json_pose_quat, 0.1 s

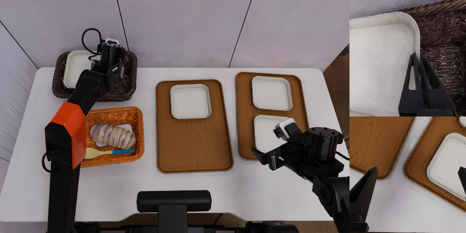R 246 -273 184, 65 30 -69, 42 -91 0, 93. L 558 233 132, 74 24 -63, 3 -94 -33, 3. Camera -1 3 860, 44 -1 -90, -1 -100 1
{"right": {"position": [0.246, -0.273, 0.184], "rotation": [0.083, -0.898, -0.201, -0.382], "gripper": 0.093}, "left": {"position": [0.558, 0.233, 0.132], "rotation": [0.160, -0.902, 0.055, -0.398], "gripper": 0.003}}

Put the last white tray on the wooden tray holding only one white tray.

{"right": {"position": [0.246, -0.273, 0.183], "gripper": 0.094}, "left": {"position": [0.538, 0.207, 0.168], "rotation": [0.133, -0.890, 0.106, -0.422], "gripper": 0.000}}
